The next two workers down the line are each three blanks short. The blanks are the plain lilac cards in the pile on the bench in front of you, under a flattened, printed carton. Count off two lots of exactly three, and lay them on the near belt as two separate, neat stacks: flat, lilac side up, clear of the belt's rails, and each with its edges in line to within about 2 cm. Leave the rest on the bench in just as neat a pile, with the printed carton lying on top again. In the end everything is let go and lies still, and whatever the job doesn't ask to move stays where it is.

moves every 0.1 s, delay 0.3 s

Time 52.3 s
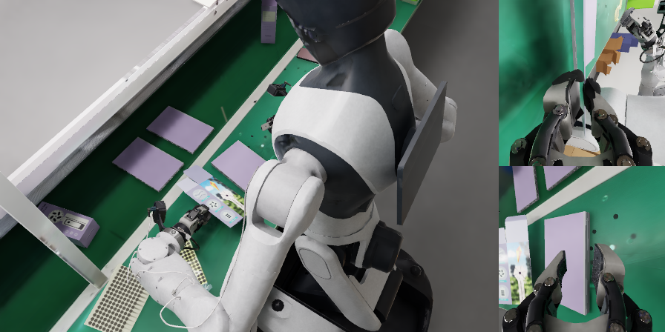C556 R509758463421560513555560558032e631709429 L463762387544538581524408530000e483701289

L514494523500502500500
L514497524
L516499529
L518498530502502500500
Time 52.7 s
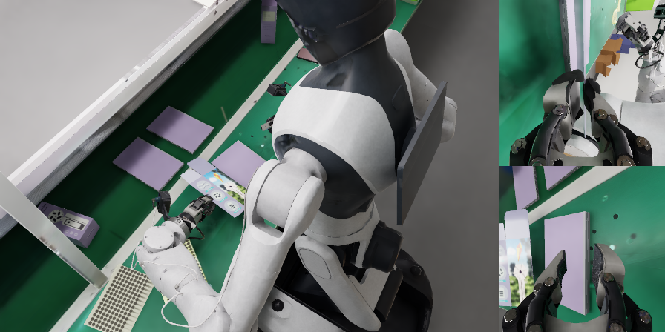C556 R509758463421560513555560558032e631709429 L466759395544539581524408531000e483702290

L517499530
L517501532
L517500530
L517500530500502500500e506517521
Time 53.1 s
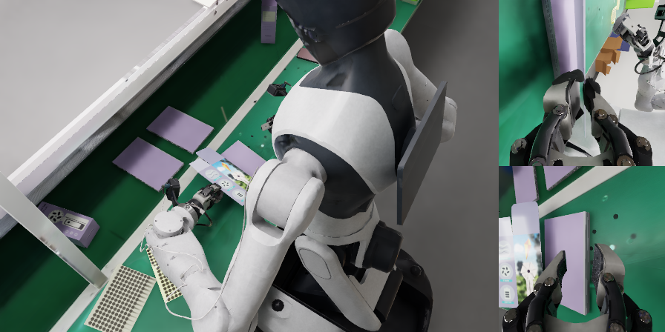C556 R509758463421560513555560558032e631709429 L472759405545539580525408530000e483707295

L516501529e506517522
L514500526
L508509517
L505513510
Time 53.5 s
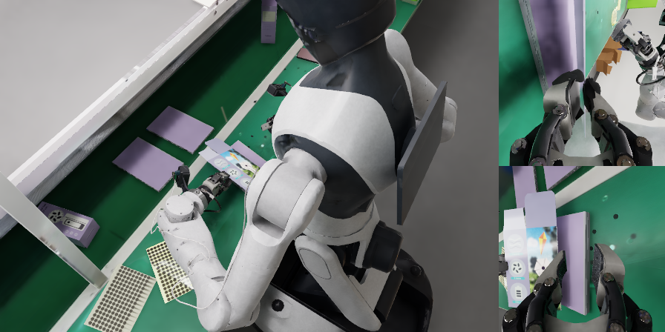C556 R509758463421560513555560558032e631709429 L479760417546539580526408530000e484713302

L503512506
L501510503
L499509500
L499509499
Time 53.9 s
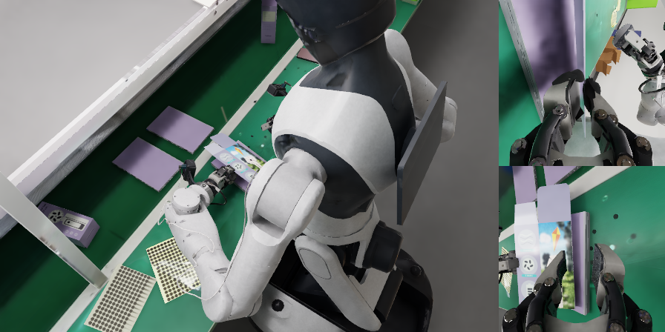C556 R509758463421560513555560558032e631709429 L482763424547539580526408530000e486717307

L500507500
L500506500
L500506500
L500506500
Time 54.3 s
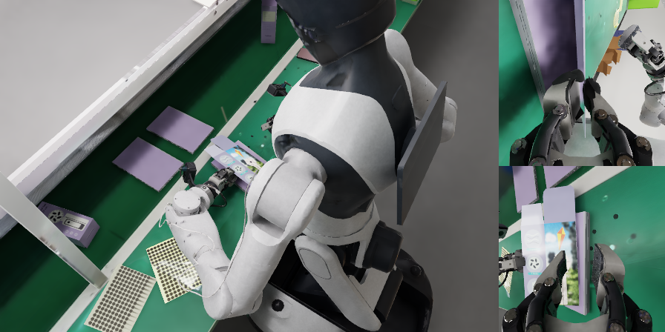C556 R509758463421560513555560558032e631709429 L481766424547539580526408530000e486717309

L500506500
L500504500
hold
hold
